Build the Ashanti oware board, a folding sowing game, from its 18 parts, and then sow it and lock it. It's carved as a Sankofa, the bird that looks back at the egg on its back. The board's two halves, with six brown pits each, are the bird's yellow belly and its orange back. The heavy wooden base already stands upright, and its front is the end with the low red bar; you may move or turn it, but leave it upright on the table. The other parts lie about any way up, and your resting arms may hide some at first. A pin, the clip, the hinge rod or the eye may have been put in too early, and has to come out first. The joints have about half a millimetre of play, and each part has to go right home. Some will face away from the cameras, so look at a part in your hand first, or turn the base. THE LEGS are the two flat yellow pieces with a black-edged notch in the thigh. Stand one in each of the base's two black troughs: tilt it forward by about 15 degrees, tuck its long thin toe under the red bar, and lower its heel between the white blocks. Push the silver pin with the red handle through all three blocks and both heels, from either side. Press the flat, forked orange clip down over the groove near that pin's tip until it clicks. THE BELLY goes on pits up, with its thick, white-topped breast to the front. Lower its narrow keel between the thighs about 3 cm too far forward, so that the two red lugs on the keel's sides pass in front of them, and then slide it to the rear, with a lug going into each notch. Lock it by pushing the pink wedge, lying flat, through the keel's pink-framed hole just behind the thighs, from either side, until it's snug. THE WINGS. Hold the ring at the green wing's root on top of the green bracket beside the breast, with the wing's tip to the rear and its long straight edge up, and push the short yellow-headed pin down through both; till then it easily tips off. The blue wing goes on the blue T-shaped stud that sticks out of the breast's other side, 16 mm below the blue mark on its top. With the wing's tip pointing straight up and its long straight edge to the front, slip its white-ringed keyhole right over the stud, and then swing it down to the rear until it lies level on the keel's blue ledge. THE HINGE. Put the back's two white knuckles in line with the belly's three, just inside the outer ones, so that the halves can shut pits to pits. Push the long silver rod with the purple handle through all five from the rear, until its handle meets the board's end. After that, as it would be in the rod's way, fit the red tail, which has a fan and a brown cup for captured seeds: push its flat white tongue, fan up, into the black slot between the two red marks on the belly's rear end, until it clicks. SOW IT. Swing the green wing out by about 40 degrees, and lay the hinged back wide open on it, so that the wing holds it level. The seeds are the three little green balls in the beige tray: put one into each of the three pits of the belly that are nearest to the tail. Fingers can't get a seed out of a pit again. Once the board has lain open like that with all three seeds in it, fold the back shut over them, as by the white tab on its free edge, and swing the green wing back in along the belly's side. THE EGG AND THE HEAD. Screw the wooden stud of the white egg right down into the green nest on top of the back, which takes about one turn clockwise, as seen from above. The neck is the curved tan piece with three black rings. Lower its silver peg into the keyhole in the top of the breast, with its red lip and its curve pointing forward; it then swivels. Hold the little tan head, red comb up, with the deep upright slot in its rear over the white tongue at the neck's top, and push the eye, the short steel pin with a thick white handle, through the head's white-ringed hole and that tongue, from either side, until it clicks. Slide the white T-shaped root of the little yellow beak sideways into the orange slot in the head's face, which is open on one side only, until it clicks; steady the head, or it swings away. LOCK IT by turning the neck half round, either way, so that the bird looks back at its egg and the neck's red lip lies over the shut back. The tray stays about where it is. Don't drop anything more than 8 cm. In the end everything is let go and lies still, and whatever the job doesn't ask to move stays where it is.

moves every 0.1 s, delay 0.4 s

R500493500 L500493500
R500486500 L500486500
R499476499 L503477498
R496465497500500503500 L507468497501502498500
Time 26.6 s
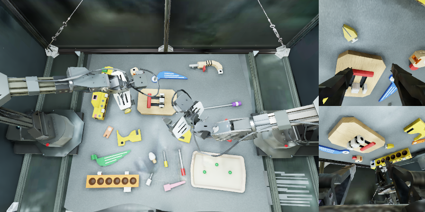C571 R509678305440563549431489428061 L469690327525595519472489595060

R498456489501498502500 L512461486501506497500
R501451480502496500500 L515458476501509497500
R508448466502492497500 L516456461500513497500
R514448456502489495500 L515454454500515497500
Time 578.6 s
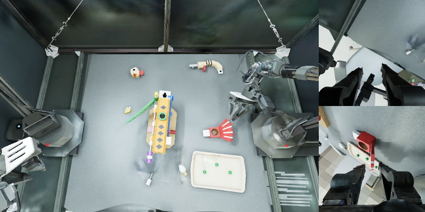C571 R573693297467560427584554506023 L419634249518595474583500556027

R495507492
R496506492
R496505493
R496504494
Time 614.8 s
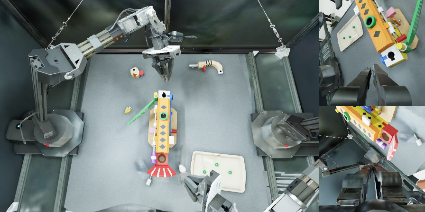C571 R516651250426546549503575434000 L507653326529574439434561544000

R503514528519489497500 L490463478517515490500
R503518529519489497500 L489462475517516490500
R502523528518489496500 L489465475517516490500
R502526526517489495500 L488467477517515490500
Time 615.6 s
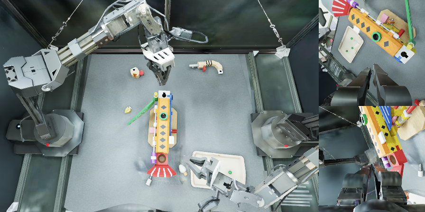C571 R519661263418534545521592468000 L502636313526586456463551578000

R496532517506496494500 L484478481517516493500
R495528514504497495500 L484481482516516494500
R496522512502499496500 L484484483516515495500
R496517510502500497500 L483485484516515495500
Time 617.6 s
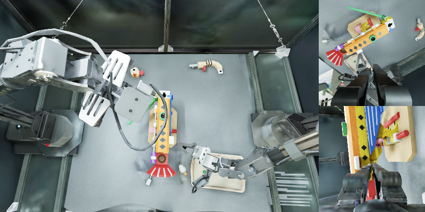C571 R517680274416537539535593487000 L482611292536593508548474584000

L501504501
L501504502
L501504502
L501504502
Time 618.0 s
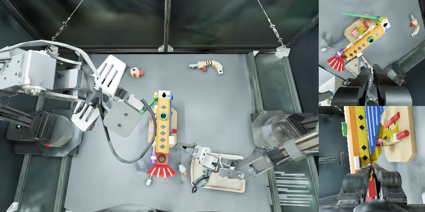C571 R517680274416537539535593487000 L480610291538592513555466576000

L501504501
L501503501
L501502500
hold
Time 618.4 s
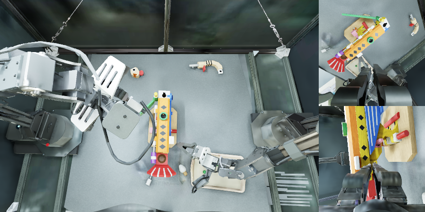C571 R517680274416537539535593487000 L480610291537592514556466576000

hold
hold
hold
L498500498506505500500
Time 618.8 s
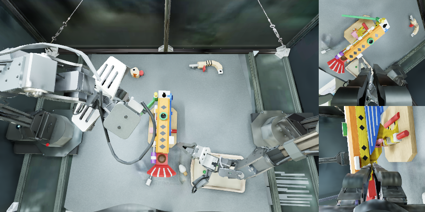C571 R517680274416537539535593487000 L480611291537592514556466576000

L495498497512510500500
L493497494516515500500
L491495494517516499500
L492495496517515500500
L493496497517514500500
L495498498517513501500
L496499497517513501500
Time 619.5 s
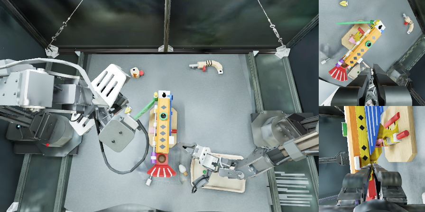C571 R517680274416537539535593487000 L479611290538589524567455559000

L497500497518513502500
L498500496518514502500
L499501495518513502500
L500501495518513502500
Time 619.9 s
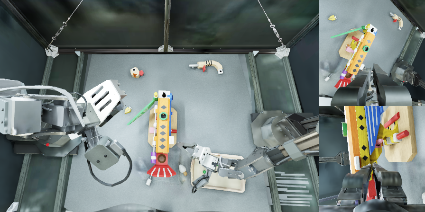C571 R517680274416537539535593487000 L477611289542583536578446532000

L501503495518512502500
L502503494519512502500
L503504494519512502500
L503505492519512502500
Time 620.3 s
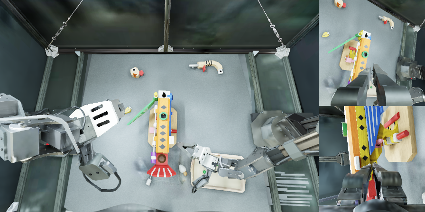C571 R517680274416537539535593487000 L477613287545577545583445509000

L504507491519512502500
L505508490519512502500
L506510489519512502500
L506512488519512503500
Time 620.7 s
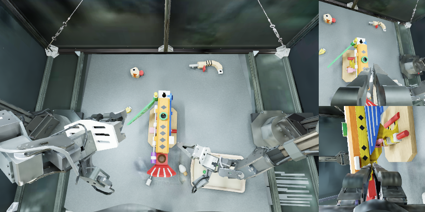C571 R517680274416537539535593487000 L479615285550567554585450483000

L507516486520512503500
L508519485520511503500
L508523484520512503500
L508527484520512503500
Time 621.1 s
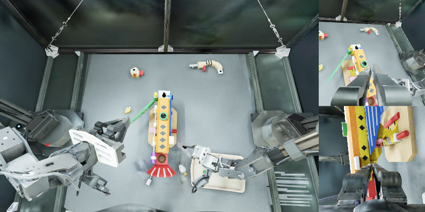C571 R517680274416537539535593487000 L481619281557556560582460460000

L508532486519512503500
L507535487518512503500
L505527491512508502500
L503528494509506502500
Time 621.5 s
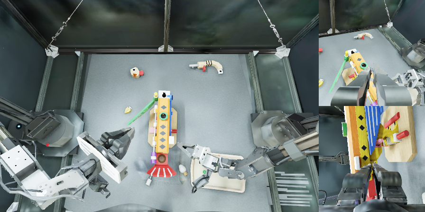C571 R517680274416537539535593487000 L483627275564545563576475440000

L503532496508506502500
L502528498507505502500
L500525500505503502500
L500523501504502501500
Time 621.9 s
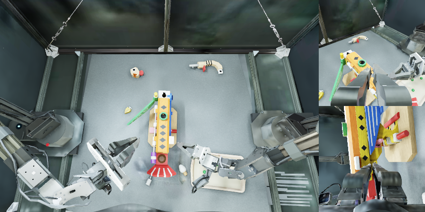C571 R517680274416537539535593487000 L485638272569538562569489429000

L499521502503502501500
L500513502
L499510503
L499510503
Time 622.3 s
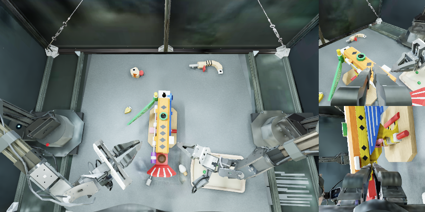C571 R517680274416537539535593487000 L486648272571536560566496425000

L500509503501500500500
L500508504
L500506504
L499506505500499500500
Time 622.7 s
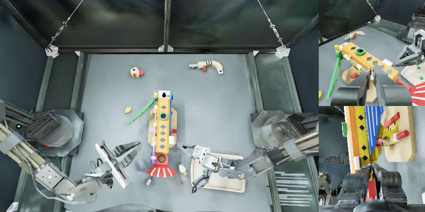C571 R517680274416537539535593487000 L486654272572537559564498423000

L499506506
L500506506
L500503505
L500501504
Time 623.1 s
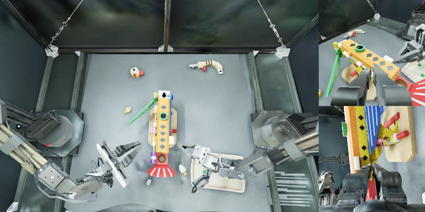C571 R517680274416537539535593487000 L485656272573537558563498422000

L500500504
L500499504
L500499503
L500499502
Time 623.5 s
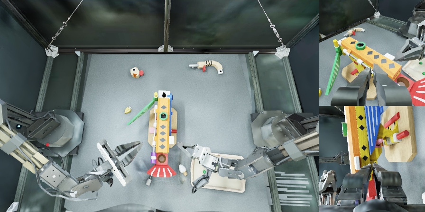C571 R517680274416537539535593487000 L485658272572538558563498422000

hold
hold
hold
hold
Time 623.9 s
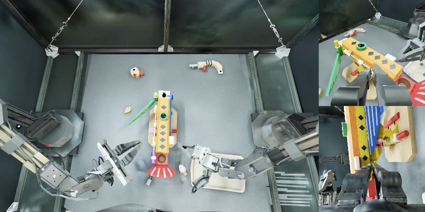C571 R517680274416537539535593487000 L485658273572537559564498423000

R495502502 L504502503
R491505505 L507504506
R486505507 L511506509
R483504509 L512507510
R486499507 L511506508
R489496505 L509505507
R494488503 L505503503
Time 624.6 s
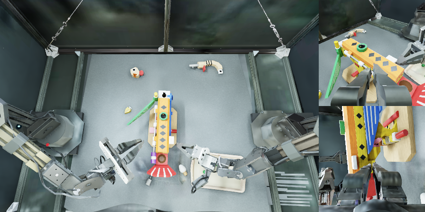C571 R515682275416538539536592488000 L487659275572537559564498423000

R496482501 L503502501
R496472501
R496467501498501502500
R492465502498501503500
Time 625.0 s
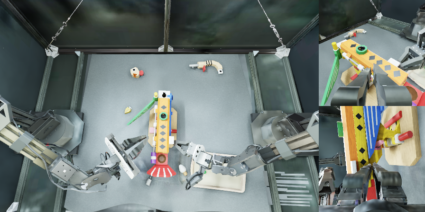C571 R512682277416538539536592488000 L490660278572537559564498423000

R489465502498501503500
R484468503
R481469503
R478474503
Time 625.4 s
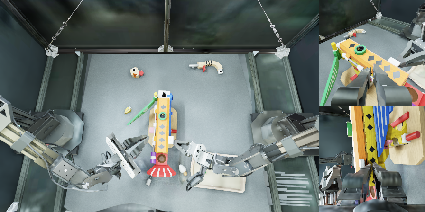C571 R511675276416539539537592488000 L491660278572537559564498423000

R476475503
R477479503
R479485502
R486489502
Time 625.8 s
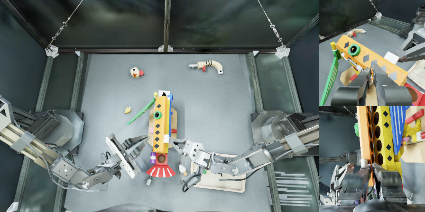C571 R505666277416538539536592487000 L491660278572537559564498423000

R492493502
R496494501
R497495501
R501492500 L494503500
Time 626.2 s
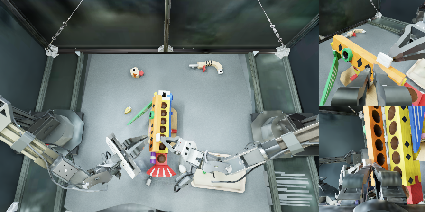C571 R500663277416538539536592486000 L491660278572537559564498423000

R505490497 L489506500500499501500
R510488495 L483509499
R514487492 L478510498
R515491492 L479514498
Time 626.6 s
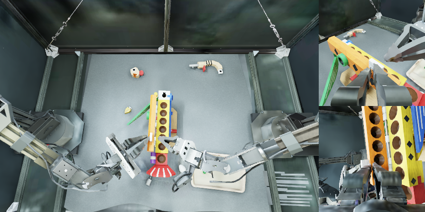C571 R500662278416538539536592486000 L490661278571537559564498424000

R513492494 L482516498
R509495497 L485518499
R505495499 L487521499
R503497500 L491523498
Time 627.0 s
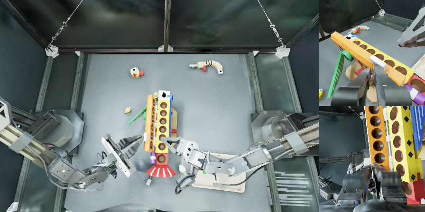C571 R503660276416538539535593486000 L484666279571538560565499424000

R502497500 L493525498
R502497499 L497522498
R502497500 L499519498
R502499499 L501517498
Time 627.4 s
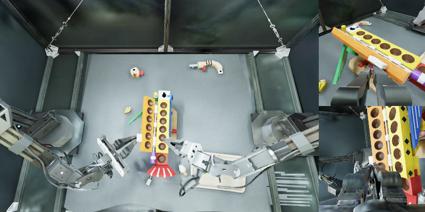C571 R505659275416538539535593486000 L480673279571538560566498424000

L503516498
L503516499
L504515500
L505514500
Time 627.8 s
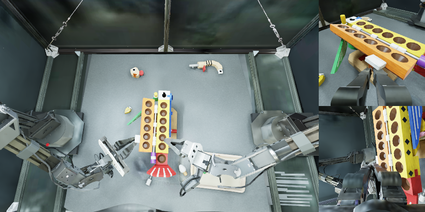C571 R505658275416537539535593486000 L479680279571537560565498424000

L506513500
L500505497
L495499493
L493495491
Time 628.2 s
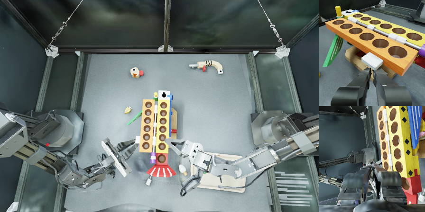C571 R505658275416537539535593486000 L480685278571537559564499423000

L495495491
L496494493
L495493493
L495492492
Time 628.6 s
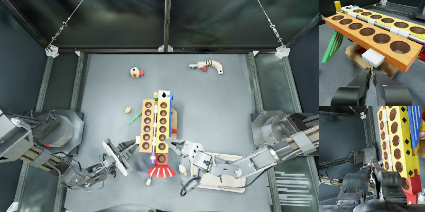C571 R505658275416537539535593486000 L479687278571538560565500424000

L495492491
L494492492
L496493493
L498494495
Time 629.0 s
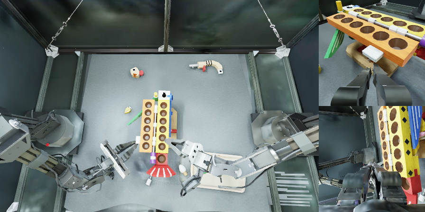C571 R505658275416537539535593486000 L478686276571537560565499424000

L500495497
L500495497
L500495497
L500495497
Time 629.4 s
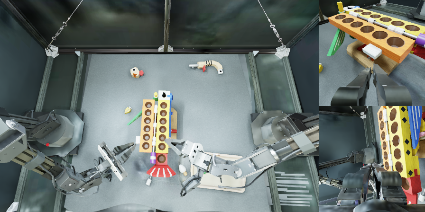C571 R505658275416537539535593486000 L476686275571537560565499424000

L500497497
L501498497
hold
hold
hold
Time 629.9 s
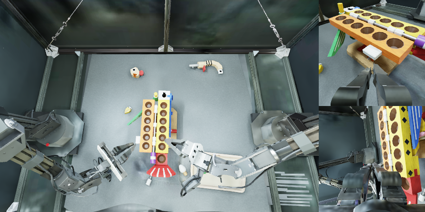C571 R505658275416537539535593486000 L476685274571537560565499424000

hold
L497494497500500499500
L495489494499499498500
R500500500500500500531 L493481490496496497500
R500500500500500500531 L492476488493494495500
R500500500500500500522 L490474489490491494500
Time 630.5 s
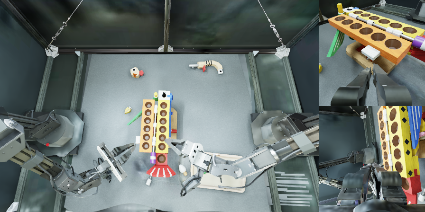C571 R505658275416537539535593486000 L476684274571537560565498424000

R500499500500500500505 L489473490488489494500
L487474491485488494500
L487475491484487494500
L487477491483487495500
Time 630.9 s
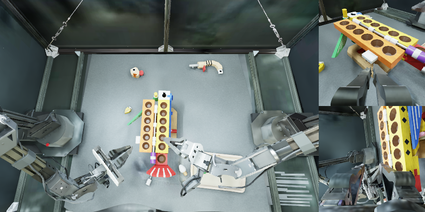C571 R505658275416537539535593486030 L473676270569537562569489429000

L487479491482487495500
L486480492481487496500
L485481491481487496500
L485481491480487497500
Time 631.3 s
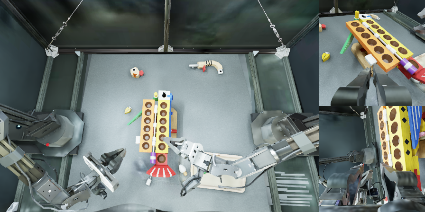C571 R505658275416537539535593486030 L468667267561546565579471446000

L484482490480487498500
L484482489480488498500
L484482489480488498500
L483481488480488499500
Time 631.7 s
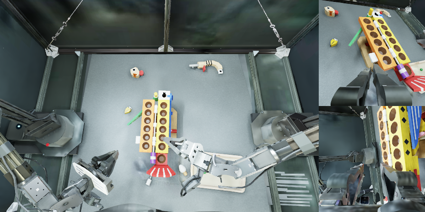C571 R505658275416537539535593486030 L463661265554556563584460464000

L483481488480488500500
L482481487479489500500
L482480487479489501500
L481480487479490501500
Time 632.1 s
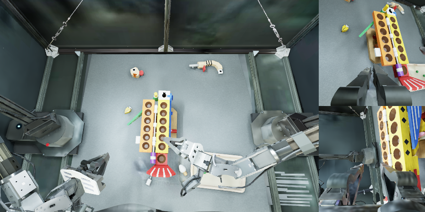C571 R505658275416538539535593486030 L457655262546569556587453487000

L480479487479490501500
L479479487479490502500
L479478487479491503500
L478477487479492503500
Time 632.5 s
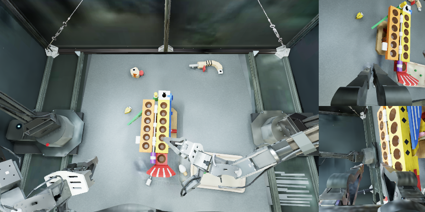C571 R505658275416538539535593486030 L450648258538582543588454510000

L477477487478492504500
L475476488478492504500
L475476488478493505500
L474478489479494505500
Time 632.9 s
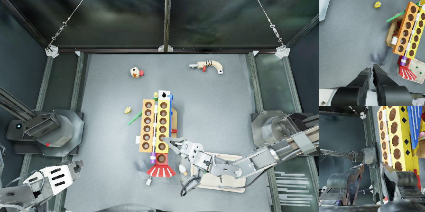C571 R505658275416538539535593486030 L441640254531592522587463533000

L474478490479494505500
L475483492481494505500
L477487493483496505500
L487493494489497504500
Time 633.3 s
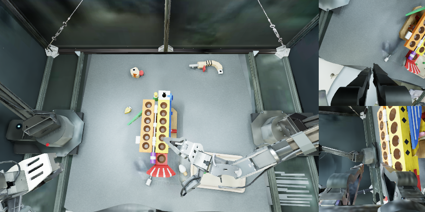C571 R505658275416538539535593486030 L432633251525597503586476546000

L490502494491498504500
L491508494492497503500
L491510495493497503500
L495512495496498503500
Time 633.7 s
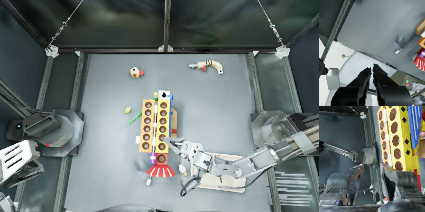C571 R505658275416537539535593486030 L423627251521596484584491553000

L498514495498499502500
L501514496
L501513496
L501513495500499502500
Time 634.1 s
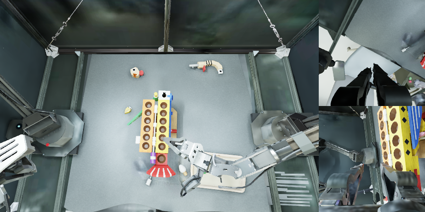C571 R505658275416537539535593486030 L419628250519595476583497556000

L501512495
L502510495
L503507496
L503506496
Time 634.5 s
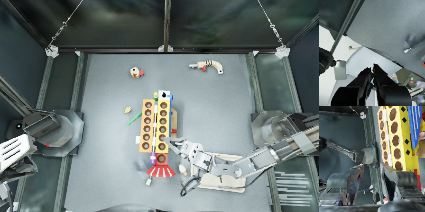C571 R505658275416537539535593486030 L419632250519595474583499556000

L503506496
L503505496
L503505496
L503504496
